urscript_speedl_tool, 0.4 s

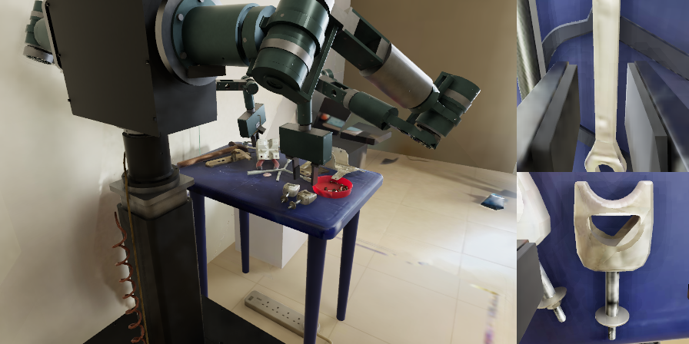R 139 404 911, 7 99 8, 73 0 -68, 56. L -12 452 1404, 13 96 25, -48 28 -83, 16. Camera 488, 0 39 92, 100 0 0

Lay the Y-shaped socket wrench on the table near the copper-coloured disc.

speedl(in_tool([0.000, 0.000, 0.000, 0.00, 0.00, 0.00]), a=5) # right
rq_move(77) # right
speedl(in_tool([-0.002, -0.006, -0.051, 0.01, 0.03, 0.01]), a=5) # left
rq_move(69) # left
